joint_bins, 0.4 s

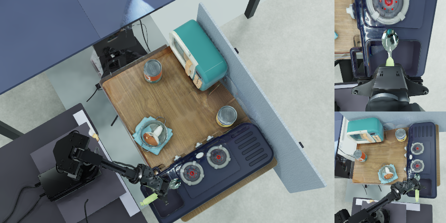R joints -47 3 36 -3 49 -48, 185 -207 86, -1 -12 -99, 5 -99 12, 19. Camera 174 -282 1475, 12 21 -97, 88 -48 0

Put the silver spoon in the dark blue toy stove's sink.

124 133 126 127 125 126 39
